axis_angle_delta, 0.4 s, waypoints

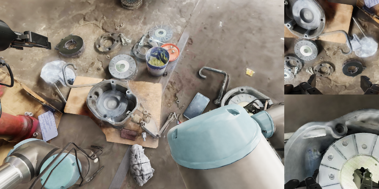R 245 -520 51, 13 -15 -98, 78 63 0, 67. L 377 364 397, 48 0 -88, -2 100 -1, 88. Camera 78 5 744, 37 4 -93, 3 -100 -3

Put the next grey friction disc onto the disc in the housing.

right position: 0.1 -0.1 -0.9; rotation: 0.20 0.96 0.19 0.1; gripper: 8.7
